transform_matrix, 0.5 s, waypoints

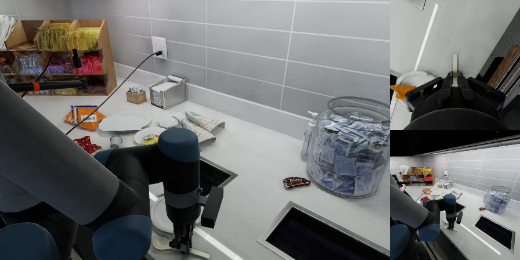R 297 -32 25, 1 0 -100, -88 -48 0, 11. Camera 31 -358 569, 60 64 -48, 72 -69 -2
matrix: 0.484 -0.875 0.005 0.297 -0.875 -0.484 -0.003 -0.032 0.005 -0.003 -1.000 0.025; gripper: 0.011

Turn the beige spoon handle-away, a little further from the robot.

matrix: 0.484 -0.875 0.005 0.297 -0.875 -0.484 -0.003 -0.032 0.004 -0.003 -1.000 0.058; gripper: 0.000
